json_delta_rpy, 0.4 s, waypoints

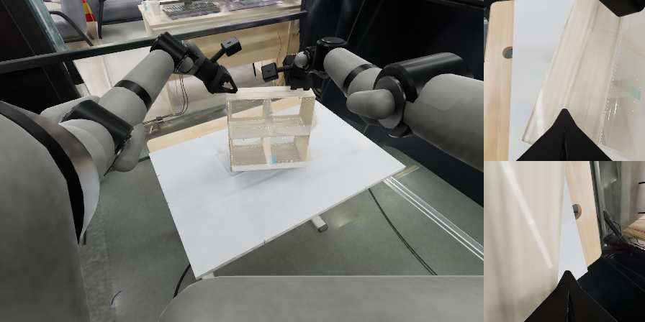R 769 -93 240, 54 13 -83, 82 14 56, 0. L 705 82 263, 28 -67 -69, -93 -37 -2, 0. Base. Camera 63 60 625, 69 0 -72, 0 -100 0

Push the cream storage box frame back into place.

{"right": {"position": {"x": -8.9, "y": -10.2, "z": 2.9}, "rotation": {"roll": -1.4, "pitch": -0.4, "yaw": -0.6}}, "left": {"position": {"x": -2.9, "y": 2.3, "z": -6.7}, "rotation": {"roll": 1.2, "pitch": 1.7, "yaw": 0.8}}}
